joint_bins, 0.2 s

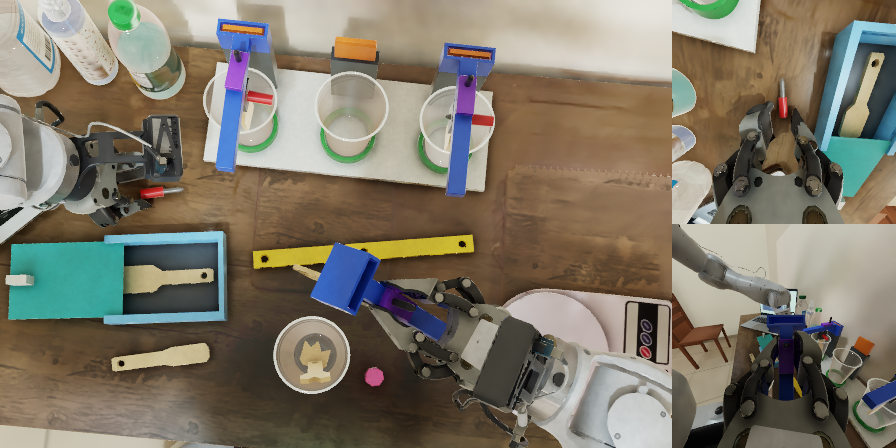R joints -98 -48 69 -116 -66 -40 -18, 290 -35 261, 30 94 17, 95 -30 0, 19. L joints 53 -40 -40 -83 54 -48 -39, 395 259 17, 10 -38 -92, -97 -26 0, 22. Camera 227 -1 1007, 16 2 -99, 14 -99 0

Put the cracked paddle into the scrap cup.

127 125 127 132 132 127 121 0 128 133 126 120 119 128 124 58
